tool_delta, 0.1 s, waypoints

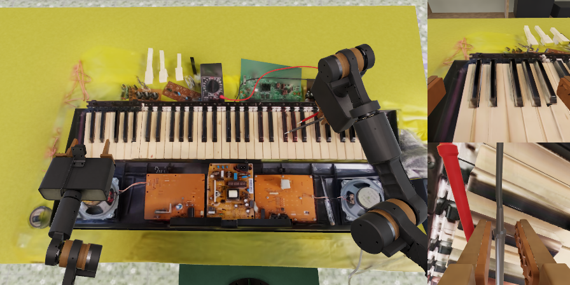R 290 858 408, 0 100 0, 38 0 -93, 14. L -310 791 307, 2 35 94, 100 0 -2, 72. Camera 935, -1 93 37, 100 1 0

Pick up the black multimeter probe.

R492500500501501500501 L500500500500500500500
